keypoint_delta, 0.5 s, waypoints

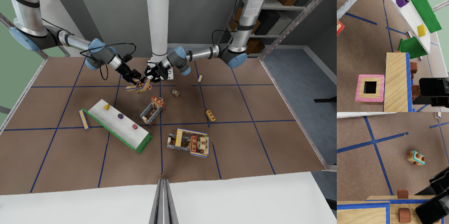R -180 601 504, 62 77 -14, 73 -63 -25, 87. L -137 599 532, -78 57 -24, -61 -78 14, 44. Camera 809, 4 91 42, 100 -5 0

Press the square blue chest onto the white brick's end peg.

R475466505497503502503497499 L502498499525530495476469506
